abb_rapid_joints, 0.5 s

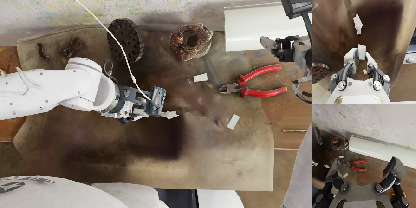R joints -95 -80 116 -118 -60 -33 72, 447 -330 241, 76 24 -60, 29 -96 -1, 126. L joints 36 -66 10 -84 48 -27 -41, 316 34 44, -5 -29 -96, -99 16 0, 17. Camera 150 -199 850, 22 22 -95, 5 -97 -22
T_ROB_R: MoveAbsJ [-94.7,-79.7,116.3,-118.2,-59.7,-32.6,72.2], vmax, fine, tool0;
T_ROB_R: g_MoveTo 126.2;
T_ROB_L: MoveAbsJ [36.0,-66.1,9.7,-84.4,47.9,-27.1,-41.4], vmax, fine, tool0;
T_ROB_L: g_MoveTo 17.3;

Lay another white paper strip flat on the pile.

T_ROB_L: MoveAbsJ [40.8,-75.2,4.9,-79.2,44.8,-18.4,-48.7], vmax, fine, tool0;
T_ROB_L: g_MoveTo 12.2;
